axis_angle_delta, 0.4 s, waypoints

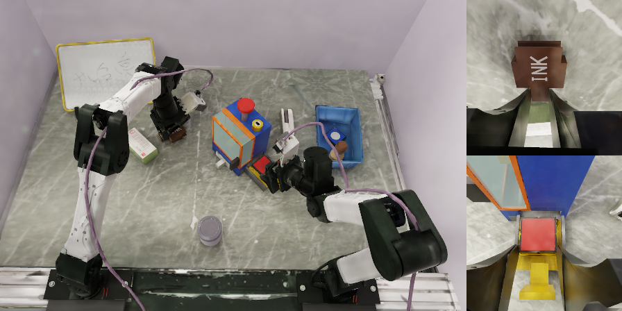R 312 -148 60, 68 60 -43, 66 -75 1, 52. L 451 168 26, 8 -13 -99, -86 -52 0, 24. Camera -175 -14 938, 52 -3 -86, 1 -100 4

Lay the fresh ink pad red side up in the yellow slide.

right position: 0.1 -0.2 -0.8; rotation: -0.10 0.44 -0.89 1.0; gripper: 3.9
left position: 0.0 0.0 0.0; gripper: 1.1
